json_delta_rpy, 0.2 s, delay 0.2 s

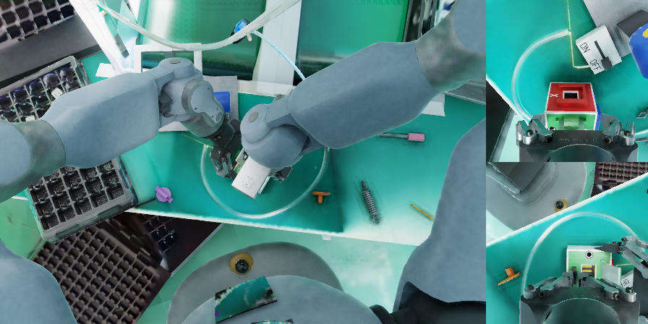R 304 -118 91, -1 0 -100, 77 63 -1, 7. L 336 -96 59, -39 -31 -87, 64 -77 -1, 80. Camera 154 -17 1129, 17 -6 -98, -33 -94 0

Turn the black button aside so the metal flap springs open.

{"right": {"grip": 0.20}, "left": {"position": {"x": 0.0, "y": 0.3, "z": -0.2}, "grip": 1.00}}
